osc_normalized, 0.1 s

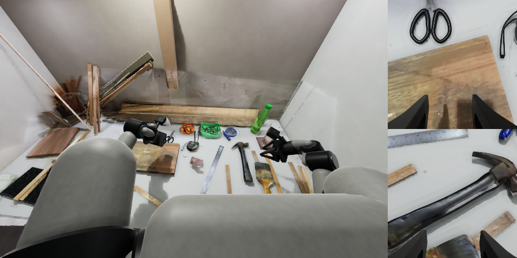R 421 -272 149, 37 52 -77, 82 -58 1, 41. L 507 235 129, 47 -17 -87, -34 -94 0, 35. Base. Camera 65 62 673, 70 0 -72, 0 -100 0

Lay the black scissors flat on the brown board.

[0.000, 0.000, 0.000, 0.000, 0.000, 0.000, 0.06, 0.000, 0.000, 0.000, 0.000, 0.000, 0.000, 0.22, 0.031, -0.004, 0.000]
